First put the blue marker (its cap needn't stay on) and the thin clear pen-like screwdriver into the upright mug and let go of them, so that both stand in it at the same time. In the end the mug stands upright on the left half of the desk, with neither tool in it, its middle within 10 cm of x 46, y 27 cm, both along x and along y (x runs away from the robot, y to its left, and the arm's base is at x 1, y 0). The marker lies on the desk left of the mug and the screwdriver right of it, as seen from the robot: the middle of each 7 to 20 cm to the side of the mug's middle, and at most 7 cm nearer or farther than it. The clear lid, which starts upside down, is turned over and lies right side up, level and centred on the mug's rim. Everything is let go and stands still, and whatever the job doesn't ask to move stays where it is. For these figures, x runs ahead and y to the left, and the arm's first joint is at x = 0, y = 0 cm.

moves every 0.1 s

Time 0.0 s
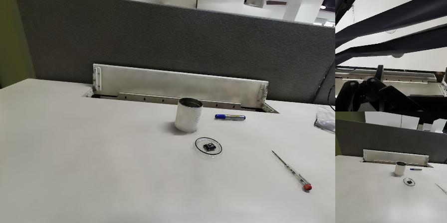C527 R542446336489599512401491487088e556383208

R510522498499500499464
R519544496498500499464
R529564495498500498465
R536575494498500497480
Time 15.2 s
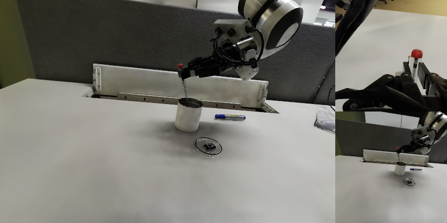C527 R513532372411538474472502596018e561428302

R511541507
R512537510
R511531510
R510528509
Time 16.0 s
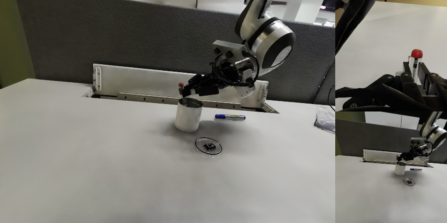C527 R516545373411538474472502596018e562438306

R506518505
R506518505
R506519505
R506516505
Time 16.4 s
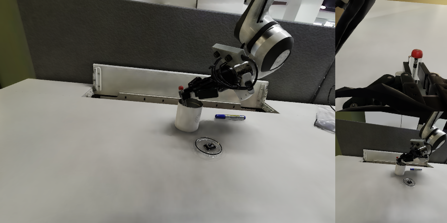C527 R516547374411538474472502596018e562440306

R506513504
R505511504
R505509504
R505508504
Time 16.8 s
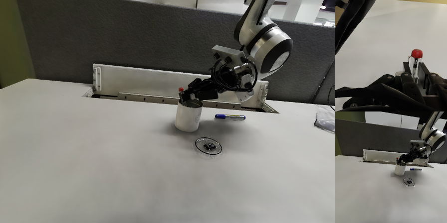C527 R516549374411538474472502596018e563441307

R505508503
R504508502
R503506501
hold
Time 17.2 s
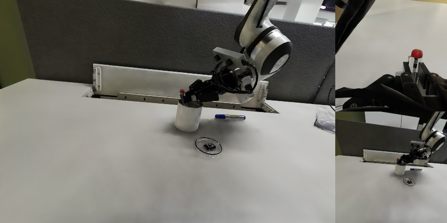C527 R518550375411538473471500596018e564443307

hold
R499502499
R499502499
R499502499
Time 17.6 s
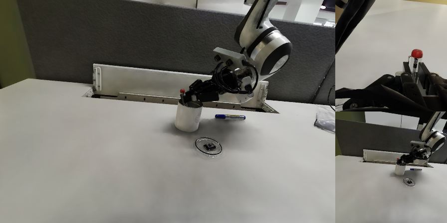C527 R518550375411537472470500595018e564444307

R499502499
R499502499500501499522
R499502499500501499522
R499502499500501499522
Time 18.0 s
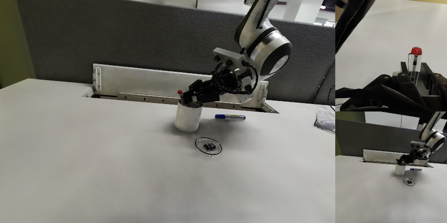C527 R518551375411538473471500596032e564444307

R499500499500500500515
R498497499
R499495500
R500495500
R500495500
R500495500
R500495500
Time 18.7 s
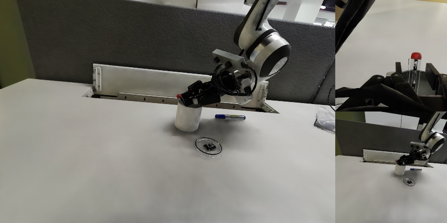C527 R518552375412538473470500596040e564445308

R500496500
R500497499
R515491503
R531486508
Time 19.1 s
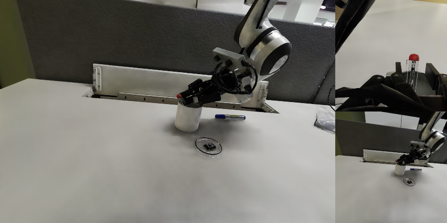C527 R518551375412538473470499596040e564444307

R551480514501502494512
R566475520502504489512
R573477523502506485511
R573480524502506483500
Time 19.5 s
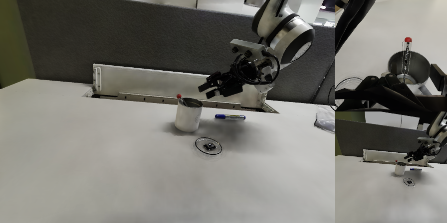C527 R537544381415548478474498596052e569440306

R572490525502507482500
R570500527502507481500
R570511527502507481500
R570517528502507481500
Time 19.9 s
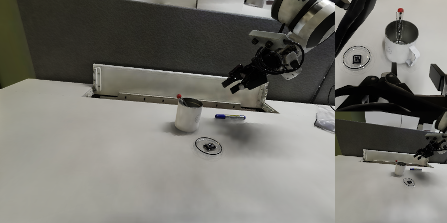C527 R559542388424564486480498598052e572436304

R569524528501507481500
R569531530501507480500
R562540529500506481500
R556547528500506482500
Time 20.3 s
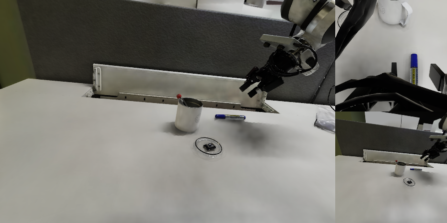C527 R576546394436576492485498599052e574439304

R542551524500505484500
R532552520500505486500
R522547516499504488500
R517541513499503489500
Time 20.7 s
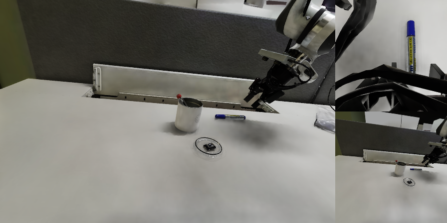C527 R588560399447585496490498600052e575448306

R512532510498502491500
R509525509498502492500
R507517507498502494500
R505512505499501496500
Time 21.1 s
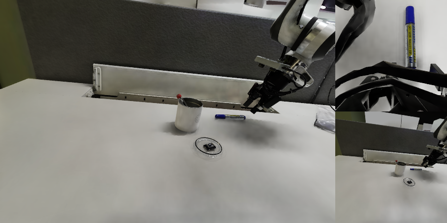C527 R589565401451587497492499600052e575453307

R504509504498501497500
R504508503498501497500
R504509502498501497500
R503509502498501498500
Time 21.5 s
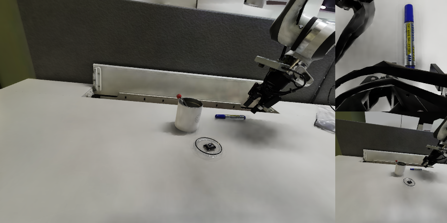C527 R590566401452588497492499600052e575453307

R502509501
R501507501
R500504500
hold
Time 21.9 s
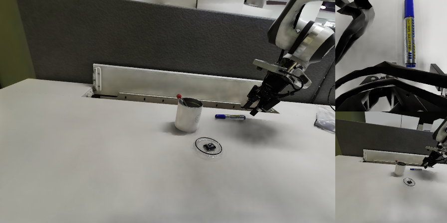C527 R591568402454588497493500600052e575456307

R500497500
R500496499
R500496498
R499498498
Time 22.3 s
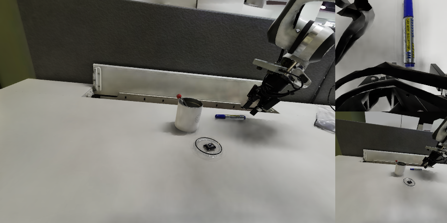C527 R591568402454589496492500600052e575457307

R499498498
R499498498
R500498499
R500498499
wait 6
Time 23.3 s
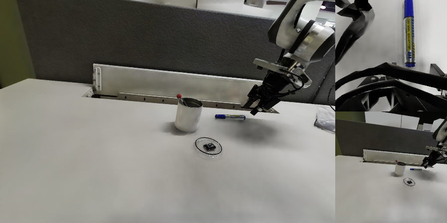C527 R591568402453588496493500600052e575456307

hold
R498500499
R498501499
R498501499
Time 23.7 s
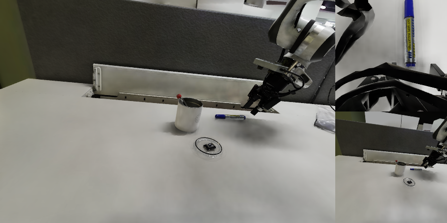C527 R591567402453588496493501600052e575456307

hold
hold
hold
hold
